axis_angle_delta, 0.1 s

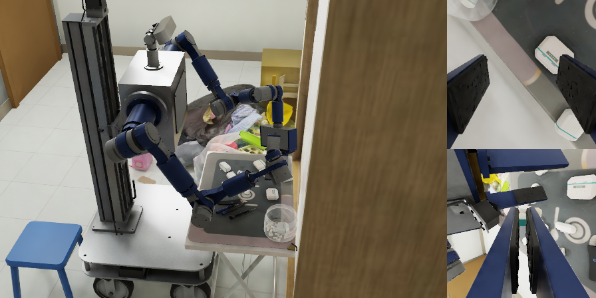R 436 -77 220, 1 78 -62, -1 -62 -78, 5. L 467 -21 135, 8 -35 -93, -71 64 -31, 56. Camera 409 -1560 1279, -8 82 -56, 99 10 0

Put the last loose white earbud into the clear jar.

right position: 0.0 0.0 0.0; rotation: -0.03 -0.75 0.66 0.1; gripper: 0.0
left position: 1.8 4.5 -3.9; rotation: 0.74 -0.33 -0.59 16.9; gripper: 5.7
